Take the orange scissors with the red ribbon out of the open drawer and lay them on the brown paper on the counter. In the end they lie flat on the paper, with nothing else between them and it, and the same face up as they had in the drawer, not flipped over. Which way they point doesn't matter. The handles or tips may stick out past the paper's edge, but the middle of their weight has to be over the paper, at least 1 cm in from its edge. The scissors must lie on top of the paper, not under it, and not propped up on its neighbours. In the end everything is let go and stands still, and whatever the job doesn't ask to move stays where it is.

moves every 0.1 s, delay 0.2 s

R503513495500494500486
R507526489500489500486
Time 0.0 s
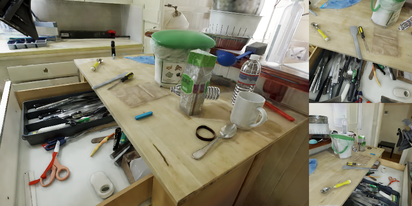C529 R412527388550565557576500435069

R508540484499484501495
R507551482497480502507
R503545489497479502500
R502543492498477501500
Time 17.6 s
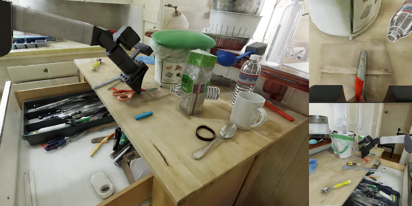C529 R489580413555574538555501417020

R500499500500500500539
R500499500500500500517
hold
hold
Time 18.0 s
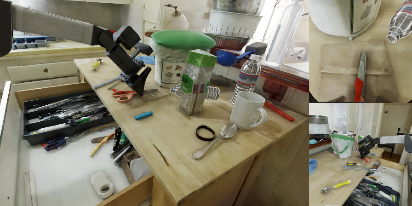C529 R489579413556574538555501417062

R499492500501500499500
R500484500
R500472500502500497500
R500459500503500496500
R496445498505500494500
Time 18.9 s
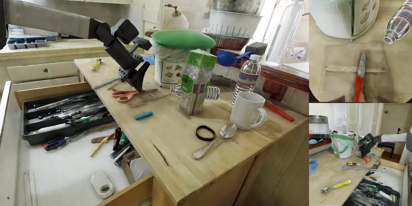C529 R486569411557573539555501417060

R482460489504500494500
R489476494504499495500
R490485495503499496500
R492485496503499496500
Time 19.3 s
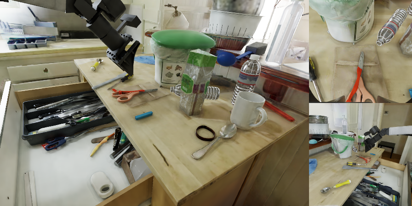C529 R478557406558571540555502417060

R493479497504499495500
R495472498504499494500
R495469498505499493500
R495470498505499493500
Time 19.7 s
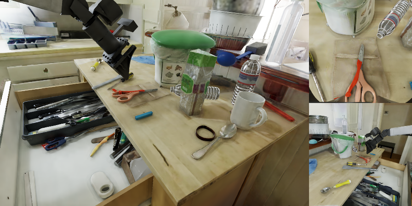C529 R476559404556573539555502417060

R496475498504499494500
R498479500504499495500
R500481501504499495500
R500482501504499495500
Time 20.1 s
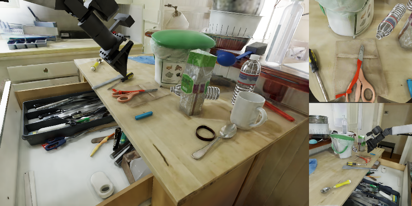C529 R474556404558572539555502417060

R500482501504499495500
R499482501504499495500
R500482501503499496500
R502485502503499496500
R502492502502499498500
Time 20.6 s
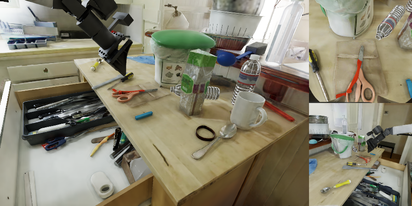C529 R474554403559570540555502417060

hold
R499504500
R498505499
R498505499
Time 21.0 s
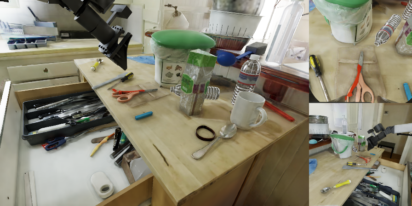C529 R475550404561567542555502417060

R498505499
R498505499
R499505499
R499505499
R499505499
R499504499
R499504499
R499504499
R499504499
R499504499
R499504499
R499504499
R500503499
R500503499
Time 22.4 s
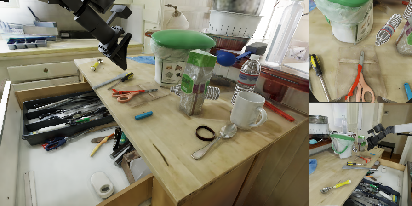C529 R474551404561567542556502417060

R500503500
R500502500
R500502500
R500502500
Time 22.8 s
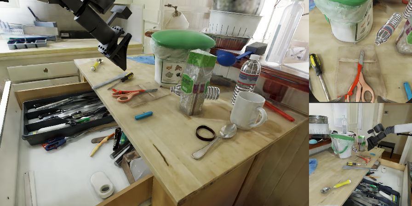C529 R474551404561567542556502417060

R500502500
R500502500
R500502500
hold
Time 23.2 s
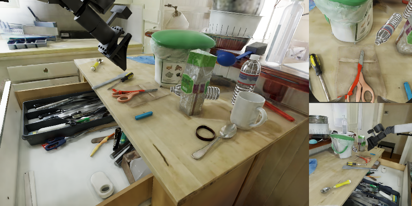C529 R474551404561567542556502417060

hold
hold
hold
hold
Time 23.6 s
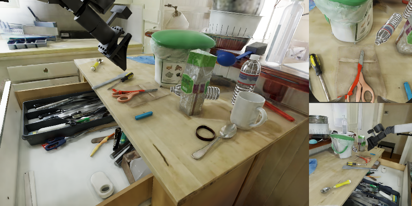C529 R474551404561567542556502417060

hold
hold
hold
hold
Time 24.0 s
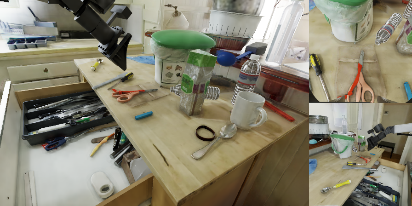C529 R474551404561567542556502417060

done
